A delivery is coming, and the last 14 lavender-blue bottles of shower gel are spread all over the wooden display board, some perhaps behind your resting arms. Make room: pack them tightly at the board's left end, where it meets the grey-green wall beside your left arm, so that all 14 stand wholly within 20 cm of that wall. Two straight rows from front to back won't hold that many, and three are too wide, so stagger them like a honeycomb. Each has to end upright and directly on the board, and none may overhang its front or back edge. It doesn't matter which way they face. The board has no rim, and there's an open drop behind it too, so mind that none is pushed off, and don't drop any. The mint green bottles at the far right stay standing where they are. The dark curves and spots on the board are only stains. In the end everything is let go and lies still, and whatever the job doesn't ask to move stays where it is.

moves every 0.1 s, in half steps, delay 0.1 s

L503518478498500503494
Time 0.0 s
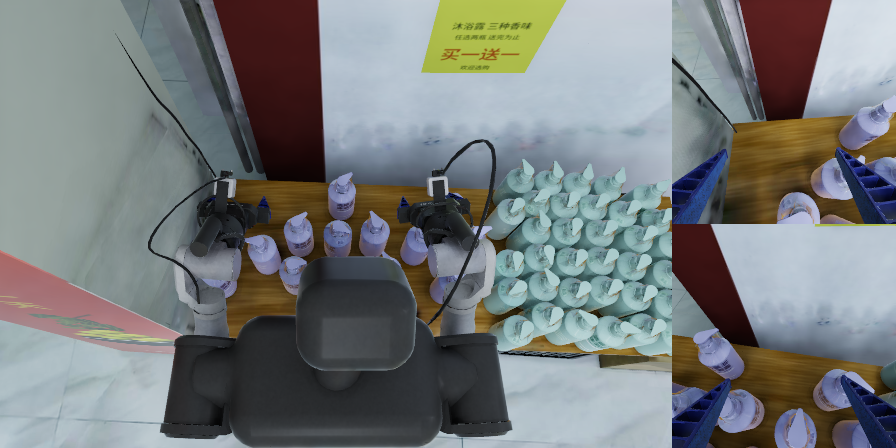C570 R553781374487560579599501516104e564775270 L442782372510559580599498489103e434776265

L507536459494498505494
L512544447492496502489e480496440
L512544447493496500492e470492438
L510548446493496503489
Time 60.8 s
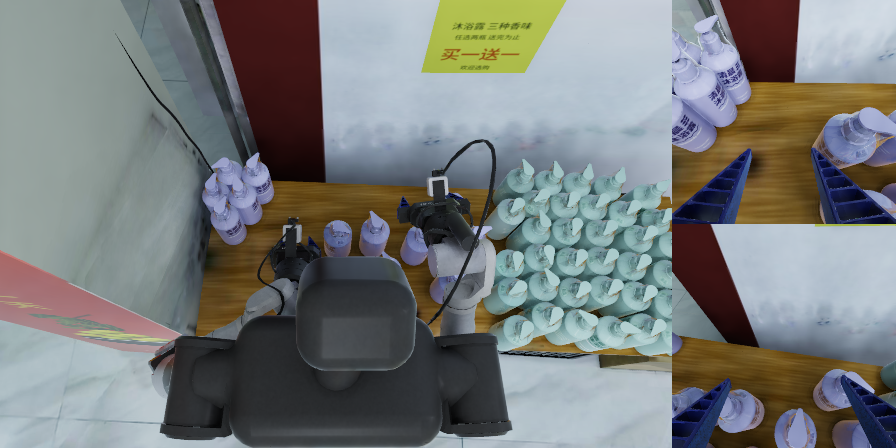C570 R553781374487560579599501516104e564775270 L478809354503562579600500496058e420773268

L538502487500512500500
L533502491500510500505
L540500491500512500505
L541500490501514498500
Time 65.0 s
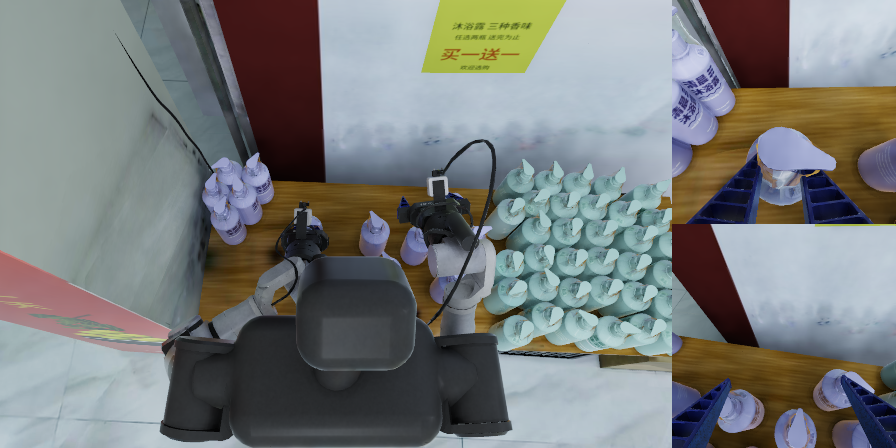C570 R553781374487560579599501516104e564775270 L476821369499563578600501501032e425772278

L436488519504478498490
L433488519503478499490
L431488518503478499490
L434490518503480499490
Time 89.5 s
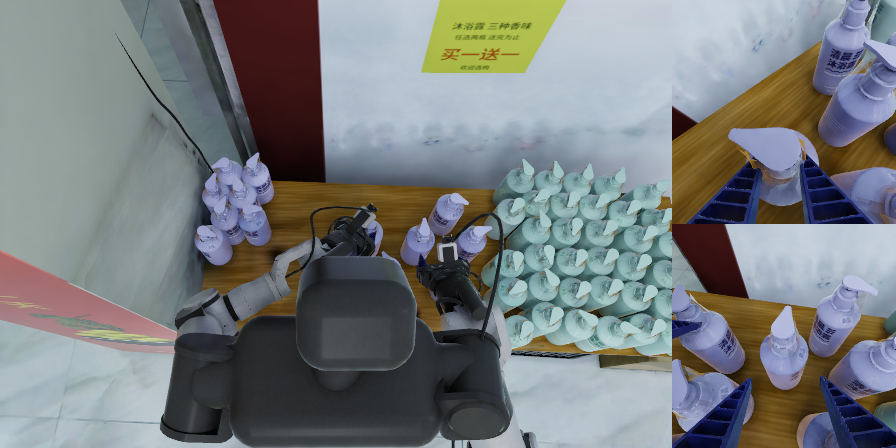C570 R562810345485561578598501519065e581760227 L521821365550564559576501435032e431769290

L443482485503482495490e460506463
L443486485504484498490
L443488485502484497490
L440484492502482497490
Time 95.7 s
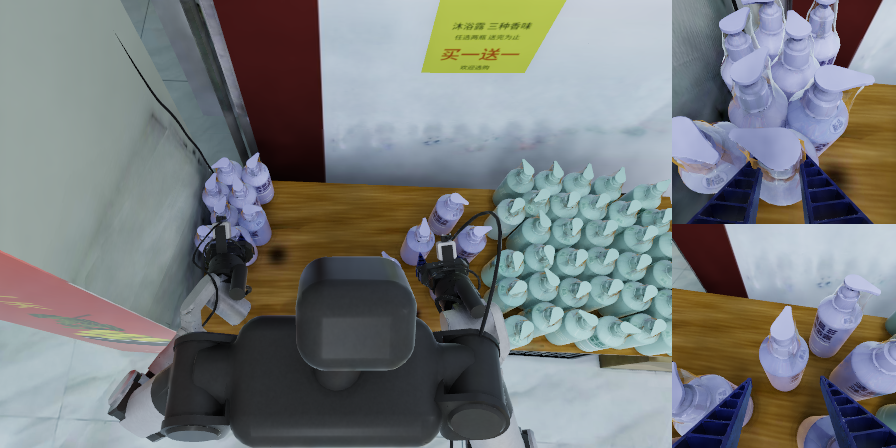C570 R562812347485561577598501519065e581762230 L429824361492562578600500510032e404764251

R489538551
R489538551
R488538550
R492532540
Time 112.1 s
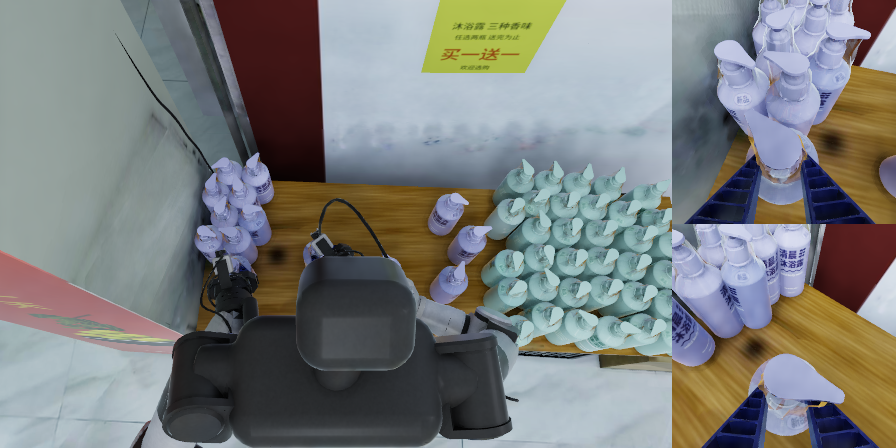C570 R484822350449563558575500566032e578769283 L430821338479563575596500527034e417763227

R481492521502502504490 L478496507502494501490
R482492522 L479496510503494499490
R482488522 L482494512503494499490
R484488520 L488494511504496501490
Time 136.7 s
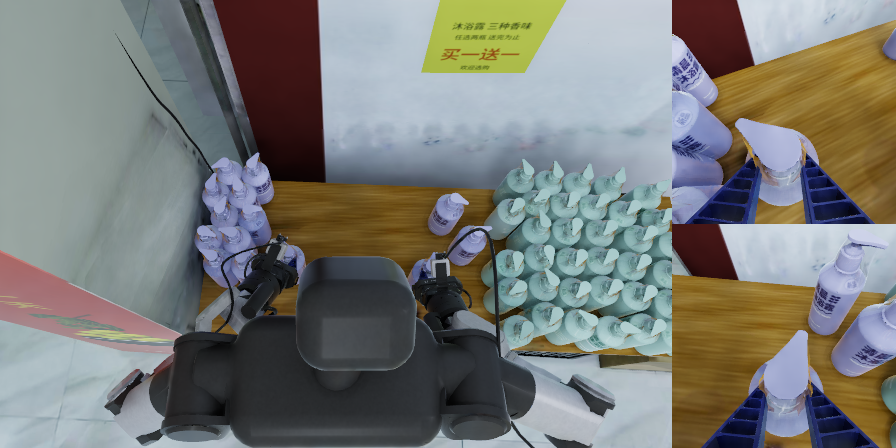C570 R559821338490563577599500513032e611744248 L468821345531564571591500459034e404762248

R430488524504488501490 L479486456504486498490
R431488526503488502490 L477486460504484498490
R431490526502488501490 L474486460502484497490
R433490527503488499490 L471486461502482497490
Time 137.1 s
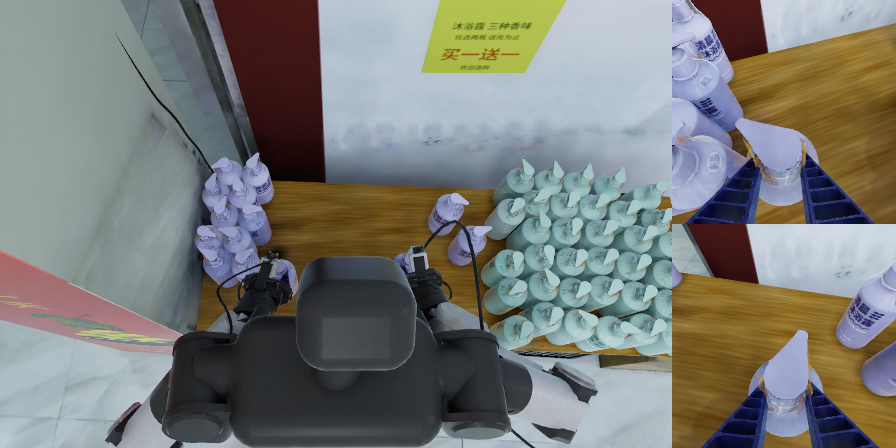C570 R544821342483563576597500523032e606752255 L461821333522563574596500471034e409759231

R431490526504488501490e469536527 L467486463504480498490
R434490525503488502490e467534526 L466486464504480498490
R434490525503488502490 L462488467504480498490
R433490527504488501490 L458488469504478498490
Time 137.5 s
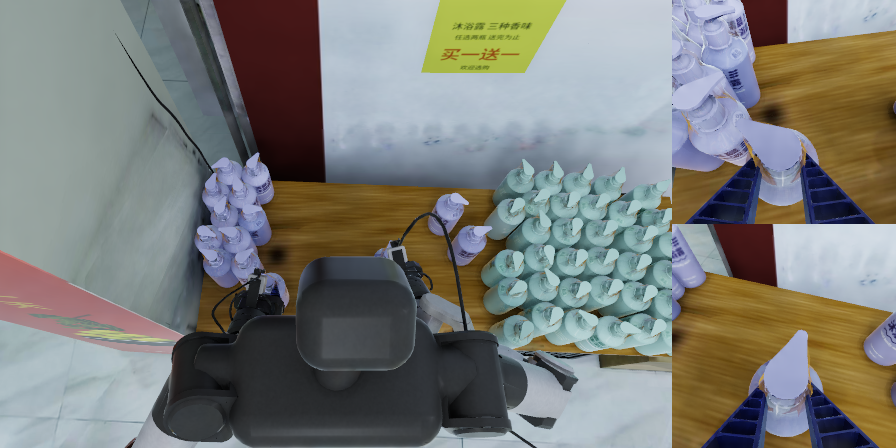C570 R530821346476563574595500531032e600759261 L453820324511563577599500486034e416753217

R431490526502488501490 L456490472503478499490
R432490524502488501490 L453490477503478499490
R433488527504488501490 L449488482503476499490
R431490526503488502490 L447488485503474499490e554480467
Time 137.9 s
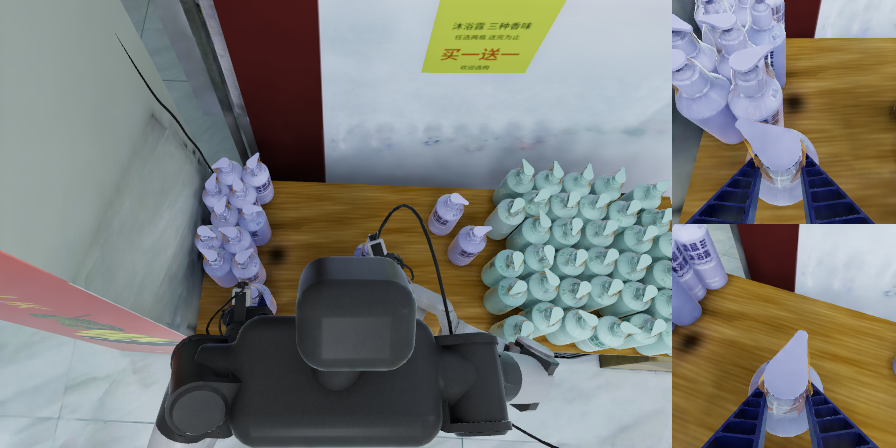C570 R517821350470563572592500539032e593764269 L443820317498563577600500503034e425748208

R432490524503488502490 L445488491504474501490e550488476
R434488525504490501490 L442488496504474501490
R432488524503490499490 L441490505504474501490
R430488524502488501490 L440490510503472499490
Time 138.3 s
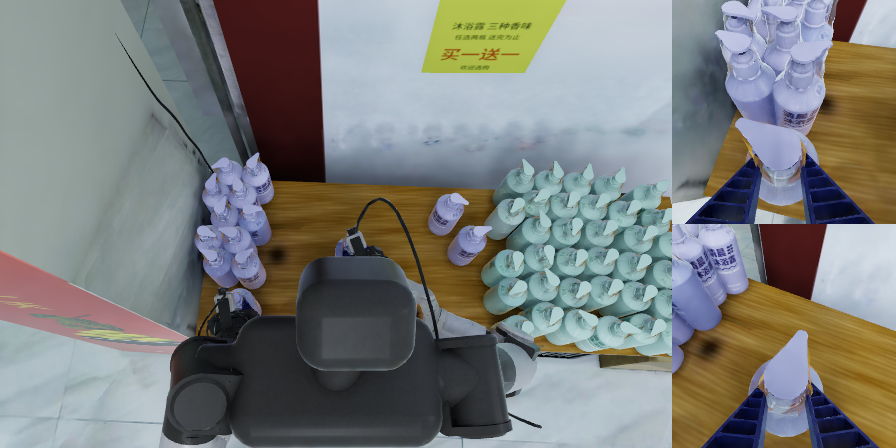C570 R504821353465563569589500545032e585767276 L432820315483563576597500522034e433747204

R431490526503488502490 L439494514502470501490
R434490525503488502490e456510525 L444492522503472502490
R457490516503492502490e472508512 L468490519504484501490e485520519
R464490517503494502490 L470494518502486501490e471522521
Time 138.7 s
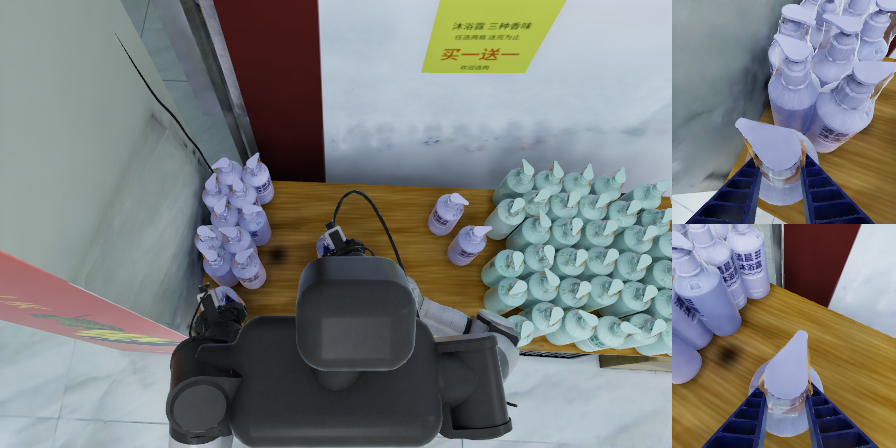C570 R492821356459563566585501552032e578769282 L421820317468563571591500541034e438751207

R462494520504494501490 L472498522502484501490
R454490517503492502490 L473496525504484501490
R469490513503494502490 L479494517503488502490e476518520
R476492513 L481494514503490502490e464514521
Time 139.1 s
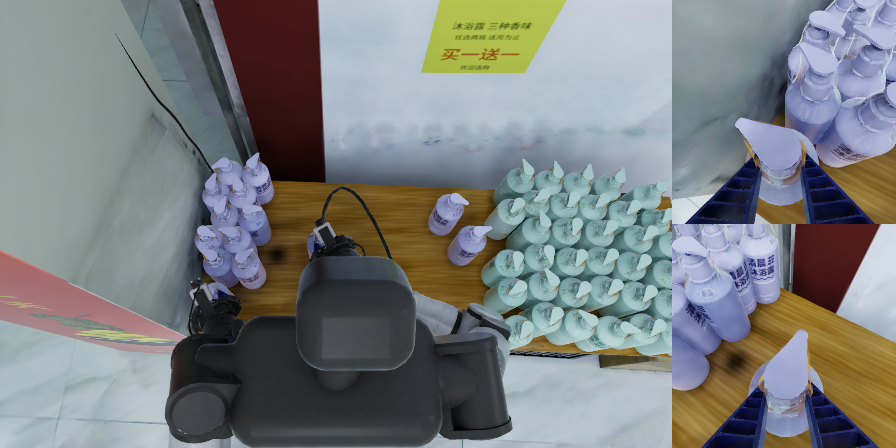C570 R486822358457563565583500555032e573769286 L415821319460563567586500551034e436755211

R474492509503496502490 L488494518502494501490
R473488511503496502490 L489496516503494499490
R480490511 L488494514504494501490
R482490509503496502490 L489494512503494502490e476510517
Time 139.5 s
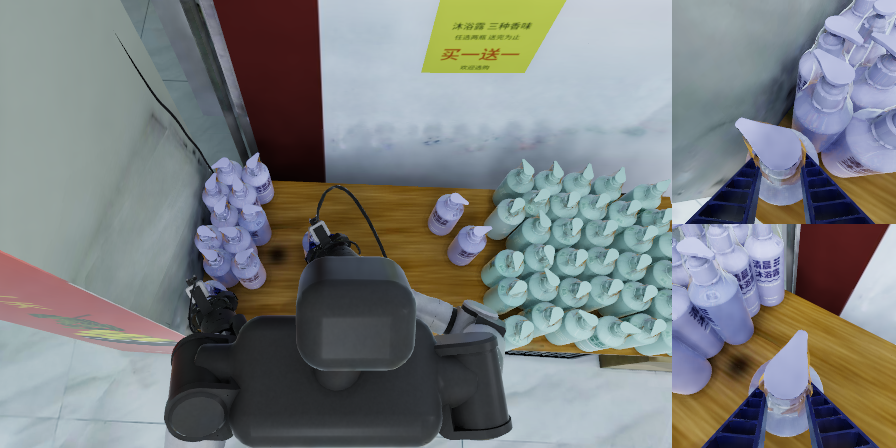C570 R483822359457563564583500556032e571769287 L414822321458563565584500555034e431758214

R483492507 L488492514502494501490e466510521
R480490508 L490494515502496501490
R480490508503496502490 L493494514
R484486509 L492492509
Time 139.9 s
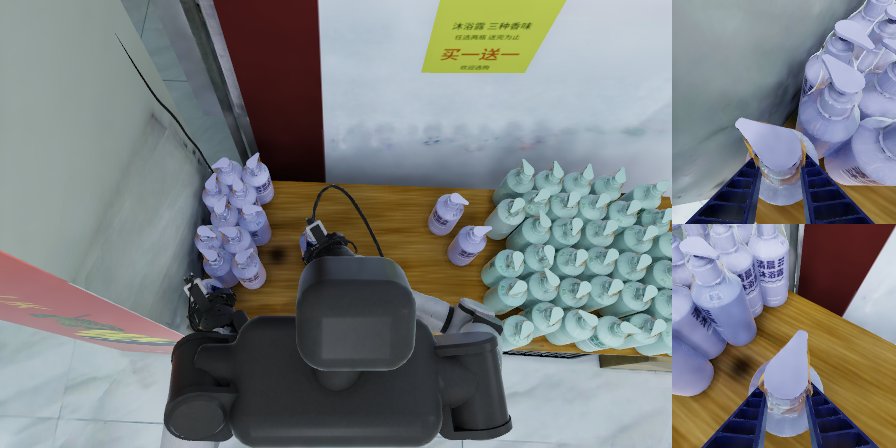C570 R481823360456563564582500557032e570770288 L412822322455563564582500558034e429759216

R490486508 L495492507e488502506
R492488504 L495492507e488502506
R492488504 L499492509
R492488504 L500492507
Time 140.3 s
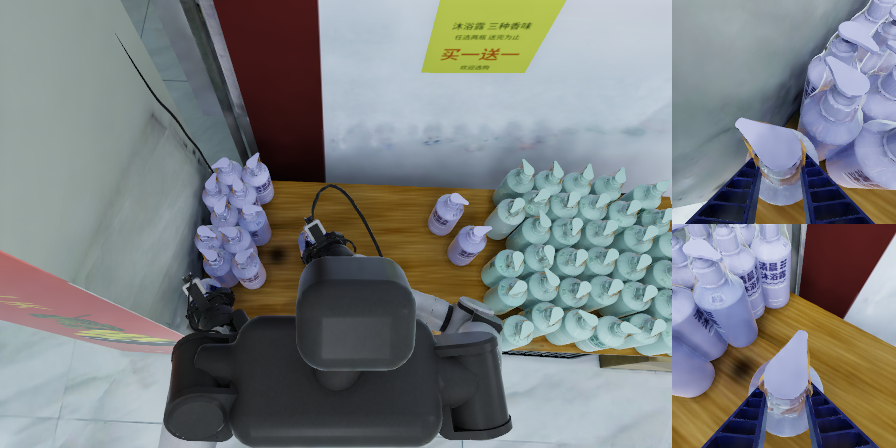C570 R481823360455563563581500558032e569769288 L411822322455563563581500558034e427759217

R492488504 L498492506
R495492504 L499494504
R498494503 L498496503
hold
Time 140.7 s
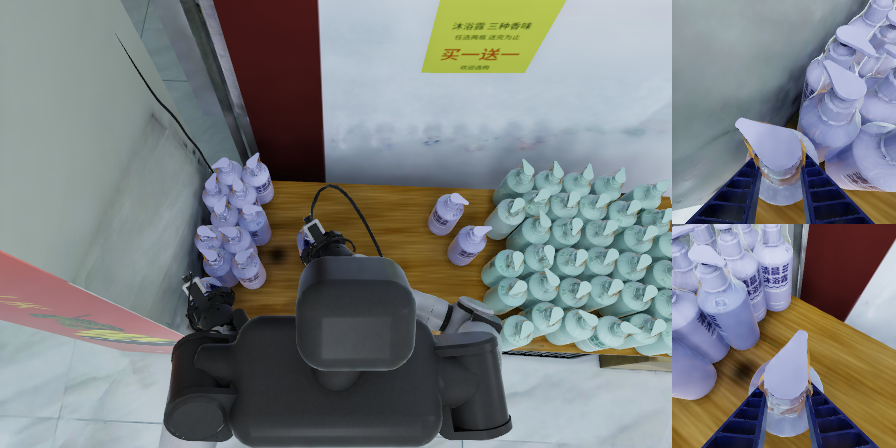C570 R480822360454562564581500559032e569769289 L411821323455562564582500558034e428759217

hold
hold
hold
R488502504 L493502507
R478504507 L484504513
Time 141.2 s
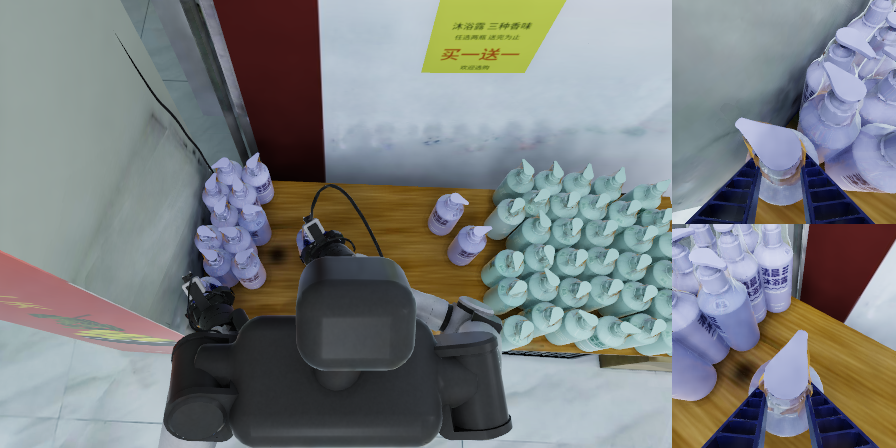C570 R479822361454562564581500558032e569769289 L411821323455562564582500558034e427759217

R478506507 L479506512
R488508504 L485506507
R490508500 L491506506e479502512
R487506501 L491506506e479502512
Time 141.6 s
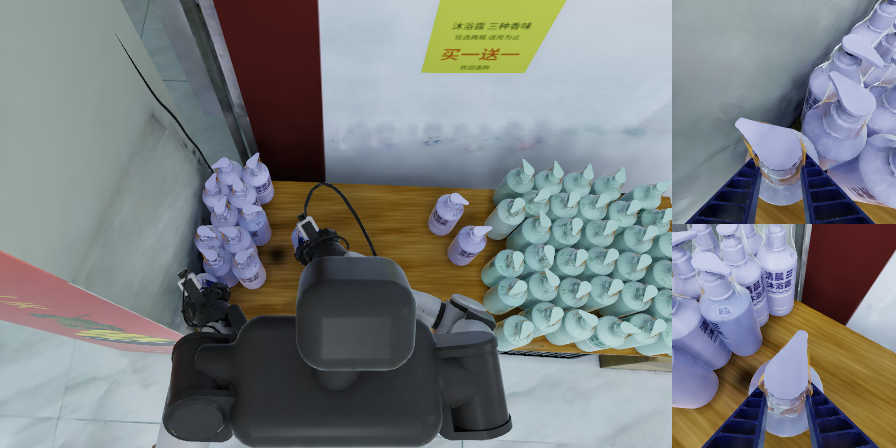C570 R475822362454562564581499558032e565769290 L408822326455562564581499558034e424760220

R487506501 L492508504
R489506502e496492517 L492508504
R493506500e499492519 L491504503
R497508501 L494506501
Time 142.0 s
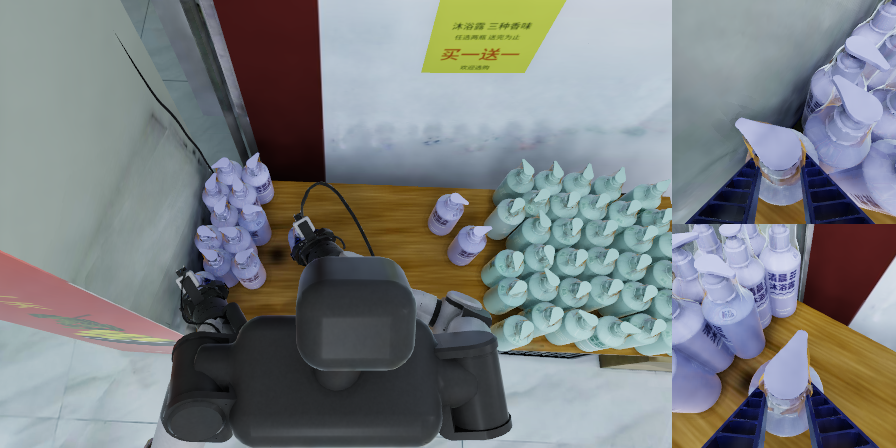C570 R473823363454561564581500558032e563769292 L407823327455562564582499558034e422761221

R498512499 L494510501
R498510499 L497508501
R497504498 L498504499
hold
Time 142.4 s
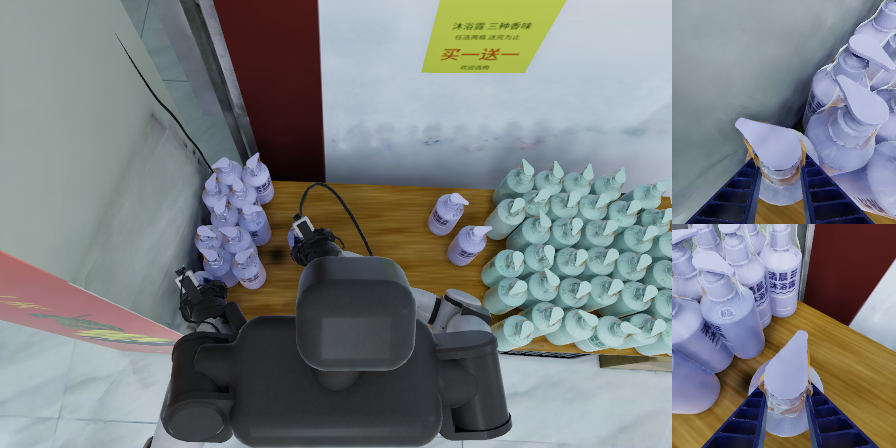C570 R473824363454562564581499558032e563769293 L406824327455562564582500558034e422761222

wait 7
R500500500500500500523 L500500500500500500521
R500500500500500500523 L500500500500500500521
R501502498500500500519 L500500500500500500517
R508510496 L501506496
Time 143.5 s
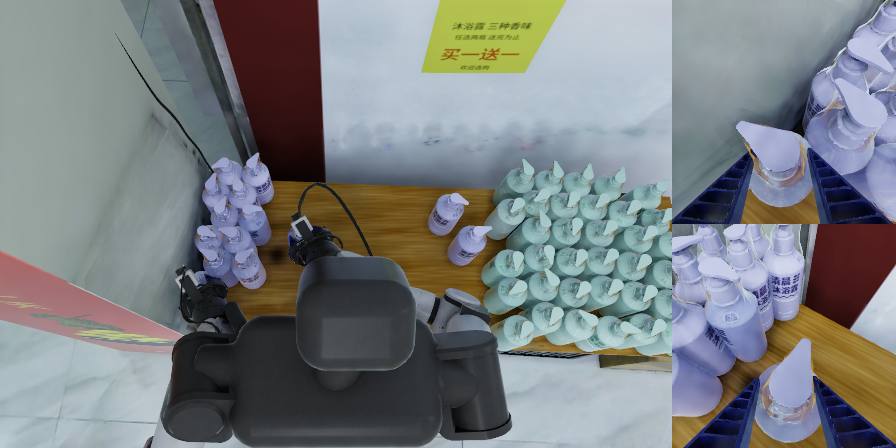C570 R472823363453561564581500559052e563769293 L406823328455561565582500558052e422761222

R507510497 L501506496
R506508499 L499504497
R504506498
R516484480 L507490486
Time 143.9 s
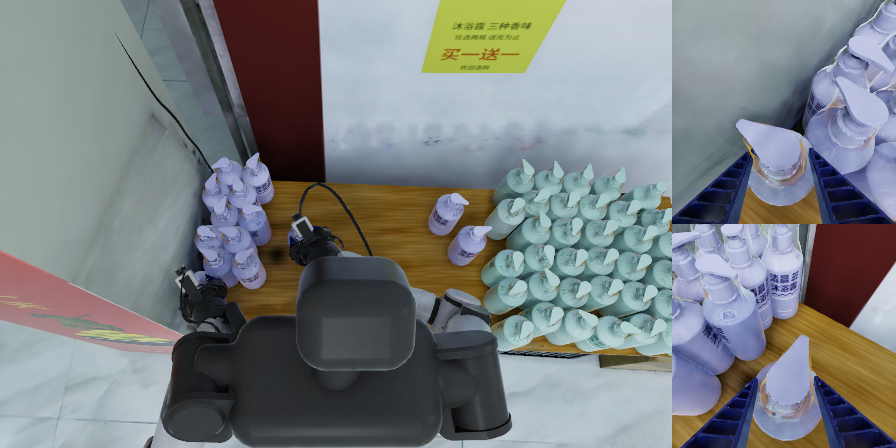C570 R472824363454561564581500559054e564769292 L406823328455562565582499558053e422760221

R528464459 L517476473
R515472471 L516482480
R512464479501506503500 L515480481
R525448478500514500500 L518470474
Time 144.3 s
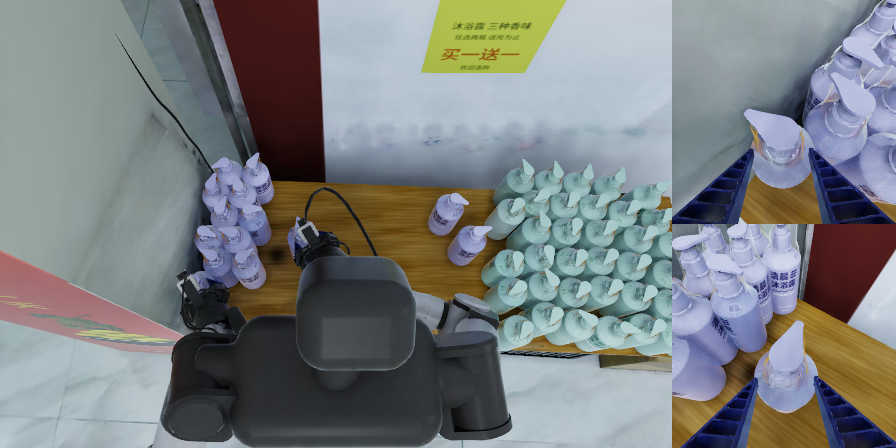C570 R477819357455562565582500558054e568769290 L408820324455562564582500558053e423758218

R521442476501512503500 L521470473
R536458493501516503500 L524462483498512499500
R560476508500522500500 L528450490498522499500
R567488515500524500500 L535460505500522500500
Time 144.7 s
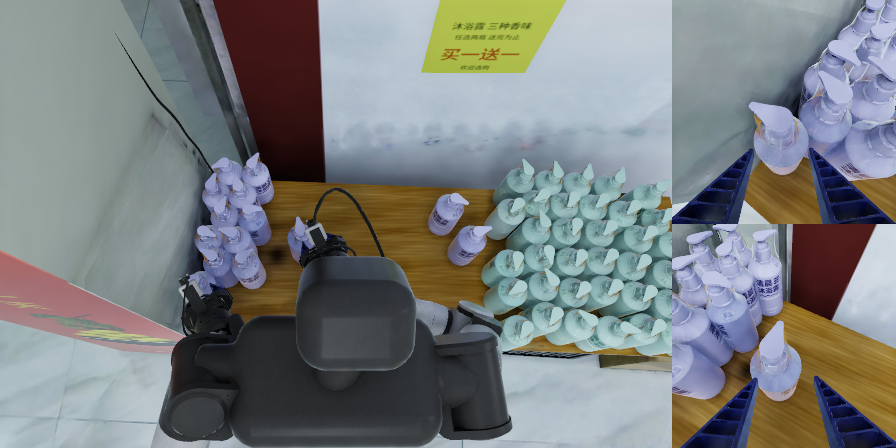C570 R484810355462562569588500548054e570770286 L412813319458562566585500553053e423754214

R567494515502524501500 L547480516500520500500
R567498515502524501500 L551492521500520500500
R569500513500524500500 L547496523501520498500
R567500515500524500500 L546498522501520498500
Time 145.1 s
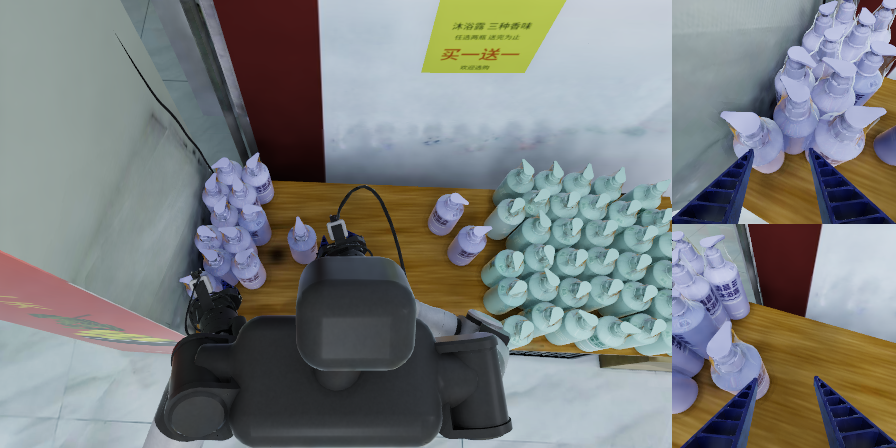C570 R500809358477561576596500529054e574771281 L422809323470562572592500538053e418752214

R567500515500524500500 L546498522500520500500
R567500515500524500505 L547500523500522500500
R569498516500524500505 L547502523500520500500
R569498516500524500500 L548502521500520500505
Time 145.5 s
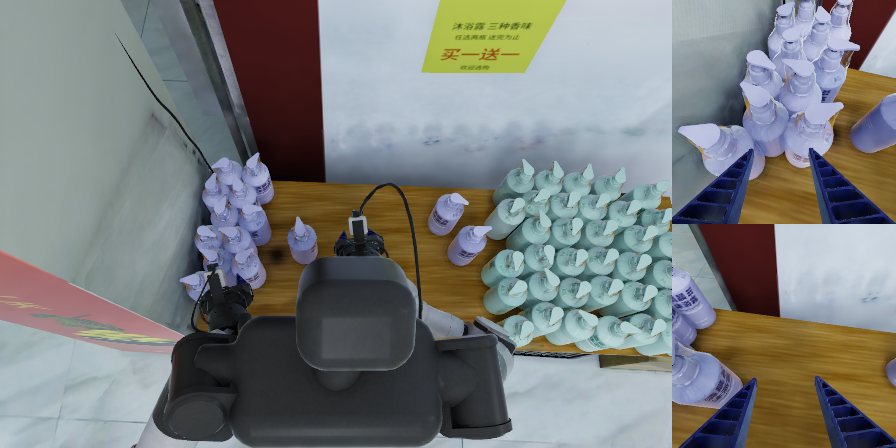C570 R513809361489561578599500514057e576771278 L431808327479562576597500526053e415754218

R569500516500524500500 L547502520500520500505
R569500513500524500500 L546502522500520500500
R570500514501524498500e501504481 L547502523500520500500
R569500516500524500500e498504482 L546500522500520500500
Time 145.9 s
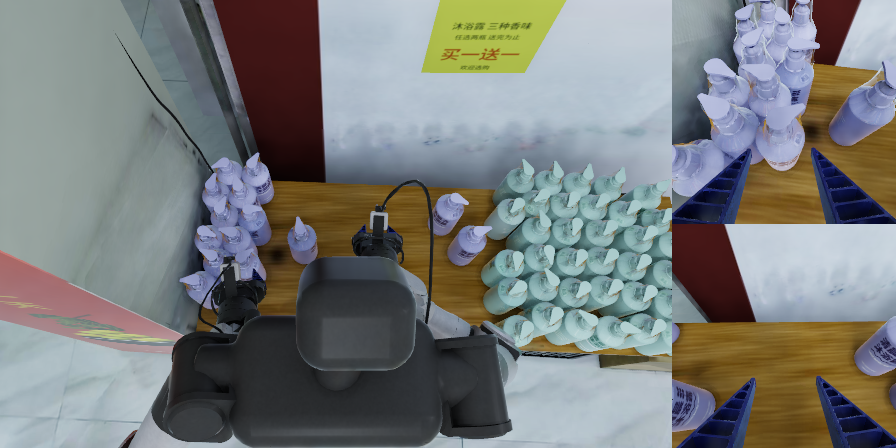C570 R527809364503561579600500497058e578771275 L440809332490562578599500512058e412756223

R569502513500526500500 L546502522500520500500
R570502514500526500500 L546502522500520500500
R569502513500524500500 L546502522500520500500
R570502514500524500500 L546500522502520501500
